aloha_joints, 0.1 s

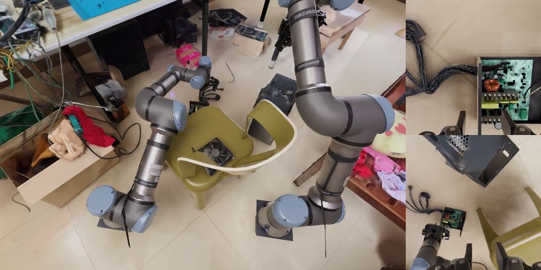R joints -77 -116 -38 -117 107 87, 636 -333 656, -6 29 -96, -98 -19 0, 30. L joints -101 -155 -46 -71 95 79, 781 17 139, 1 8 -100, -100 9 0, 44. Camera -187 -35 1225, 52 2 -85, 5 -100 1
[-1.766, -2.697, -0.800, -1.232, 1.654, 1.373, 0.50, -1.340, -2.023, -0.662, -2.041, 1.868, 1.512, 0.34]

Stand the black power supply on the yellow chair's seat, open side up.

[-1.756, -2.782, -0.824, -1.122, 1.654, 1.383, 0.51, -1.340, -2.023, -0.662, -2.041, 1.868, 1.512, 0.35]
